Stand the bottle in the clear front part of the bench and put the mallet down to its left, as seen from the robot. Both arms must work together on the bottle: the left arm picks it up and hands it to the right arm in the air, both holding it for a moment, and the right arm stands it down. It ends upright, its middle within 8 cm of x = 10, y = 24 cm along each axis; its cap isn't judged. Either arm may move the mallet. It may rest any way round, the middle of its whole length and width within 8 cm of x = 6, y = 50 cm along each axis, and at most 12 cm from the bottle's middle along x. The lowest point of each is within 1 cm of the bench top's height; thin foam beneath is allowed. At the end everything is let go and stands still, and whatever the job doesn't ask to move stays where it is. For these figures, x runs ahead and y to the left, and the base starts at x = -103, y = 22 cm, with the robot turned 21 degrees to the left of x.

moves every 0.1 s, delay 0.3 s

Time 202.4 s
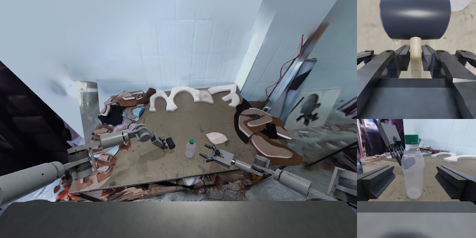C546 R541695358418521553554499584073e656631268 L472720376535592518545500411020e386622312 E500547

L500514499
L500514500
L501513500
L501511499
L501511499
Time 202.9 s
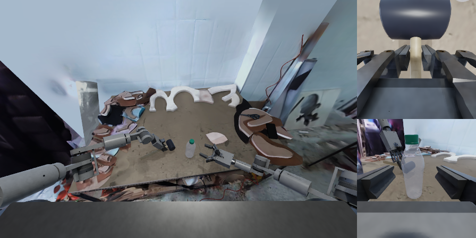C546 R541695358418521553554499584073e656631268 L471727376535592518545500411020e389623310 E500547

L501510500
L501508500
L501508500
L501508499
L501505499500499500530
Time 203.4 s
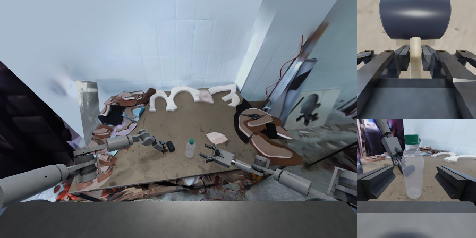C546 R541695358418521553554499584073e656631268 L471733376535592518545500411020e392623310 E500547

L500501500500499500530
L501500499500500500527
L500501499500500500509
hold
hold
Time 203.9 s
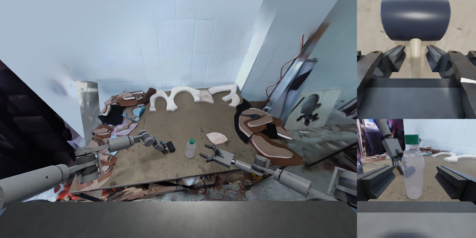C546 R541695358418521553554499584073e656631268 L472734376535592518546500411044e393624309 E500547

hold
L494487497
L489473495
L488459496
L487451495
L489451497
L491453498
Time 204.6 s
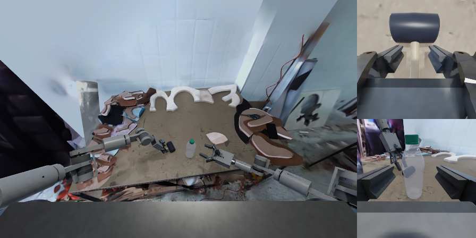C546 R541695358418521553554499584073e656631268 L471725375536591519546500411049e386623310 E500547

L495474499
L498495501
hold
hold
hold
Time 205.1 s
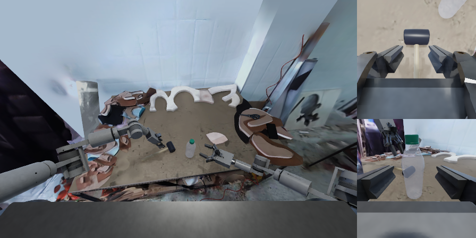C546 R541695358418521553554499584073e656631268 L467705374536591519545501411049e375620312 E500547

hold
hold
hold
hold
hold
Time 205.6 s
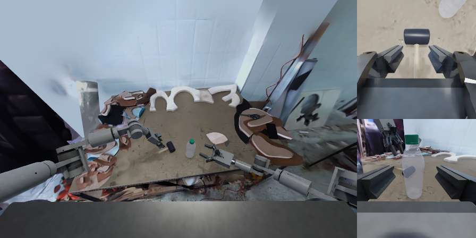C546 R541695358418521553554499584073e656631268 L467705374536591519546501411049e375620312 E500547

hold
hold
hold
hold
hold
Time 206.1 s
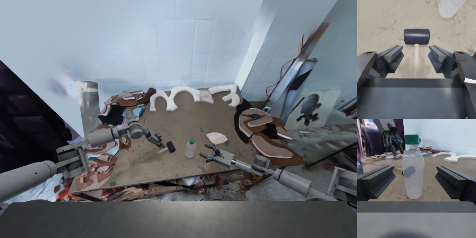C546 R541695358418521553554499584073e656631268 L467705374536591519546501411049e375620312 E500547

done
